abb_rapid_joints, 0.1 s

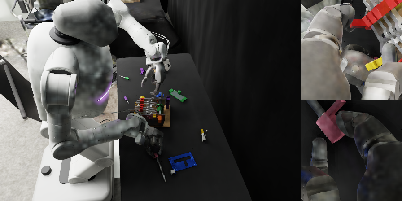R joints -1 -14 75 103 122 36 19, 358 -240 17, 12 -67 -73, -98 -19 1, 22, tips -45 -79 196, -43 -110 197, -24 -78 97, -5 -82 91, 16 -87 80. L joints 85 -44 -6 93 -71 38 1, 345 74 191, -66 -20 -72, 73 -42 -55, 48, tips -50 67 199, -48 124 199, -25 77 99, -5 79 94, 14 83 85. Camera 259 -829 1058, 8 68 -73, 99 -12 0
T_ROB_R: MoveAbsJ [-1.4,-13.7,75.1,103.3,121.7,35.5,18.9], vmax, fine, tool0;
T_ROB_R: g_MoveTo 22.3;
T_ROB_R: Set_thumb [-44.5,-79.5,196.0];
T_ROB_R: Set_index [-42.7,-109.6,196.8];
T_ROB_R: Set_middle [-24.3,-77.8,96.6];
T_ROB_R: Set_ring [-4.5,-81.7,91.4];
T_ROB_R: Set_little [16.2,-87.3,80.5];
T_ROB_L: MoveAbsJ [84.6,-44.0,-6.4,92.5,-70.9,37.5,1.4], vmax, fine, tool0;
T_ROB_L: g_MoveTo 47.8;
T_ROB_L: Set_thumb [-49.6,66.9,198.9];
T_ROB_L: Set_index [-48.0,123.9,199.0];
T_ROB_L: Set_middle [-25.3,76.8,99.3];
T_ROB_L: Set_ring [-5.3,79.2,94.0];
T_ROB_L: Set_little [13.7,82.8,84.6];

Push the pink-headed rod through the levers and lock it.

T_ROB_R: MoveAbsJ [-1.4,-13.6,75.1,103.0,121.9,35.3,18.5], vmax, fine, tool0;
T_ROB_R: g_MoveTo 21.8;
T_ROB_R: Set_little [16.2,-87.4,80.4];
T_ROB_L: g_MoveTo 49.3;
T_ROB_L: Set_thumb [-49.6,67.0,198.9];
T_ROB_L: Set_index [-47.9,123.5,198.9];
